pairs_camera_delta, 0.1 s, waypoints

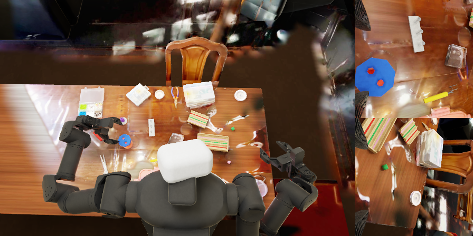R 467 137 1133, -30 -50 81, 93 -34 13, 92. L -323 91 1269, 54 31 78, -11 95 -30, 92. Camera 1345, -1 -35 -94

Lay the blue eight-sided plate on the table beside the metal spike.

L: position x=-6 y=+27 z=-7 rotation rx=-1.8 ry=+0.3 rz=+8.6 grip=-1
